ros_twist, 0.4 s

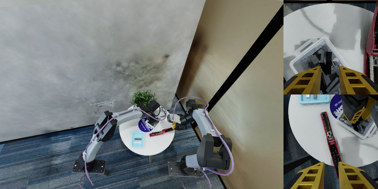R 236 -247 129, 1 52 -86, 100 -3 0, 18. L 317 -137 61, 16 -45 -88, -96 -28 -3, 24. Camera -110 -50 884, 64 3 -77, 3 -100 -2

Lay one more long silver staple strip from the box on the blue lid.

right_twist: {linear: {x: 0.000, y: 0.001, z: 0.001}, angular: {x: 0.00, y: 0.00, z: 0.00}}
right_gripper: {position: 0.016}
left_twist: {linear: {x: 0.007, y: 0.004, z: -0.013}, angular: {x: 0.02, y: 0.01, z: 0.01}}
left_gripper: {position: 0.024}
